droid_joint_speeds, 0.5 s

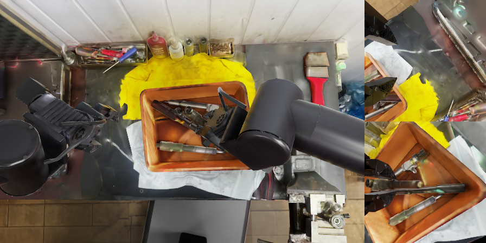R joints -86 -19 93 -97 71 -63 31, 381 56 114, 13 29 -95, -90 43 1, 25. L joints -151 68 -166 -142 -166 -35 57, 308 305 166, -1 1 -100, 92 -39 -2, 70. Camera 300 53 858, 10 9 -99, 20 -98 -7

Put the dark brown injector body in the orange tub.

[-0.04, 0.42, 0.04, 0.21, 0.20, -0.05, -0.26, 1.00, -0.15, -0.03, -0.16, 0.00, 0.02, 0.06, -0.03, 0.32]
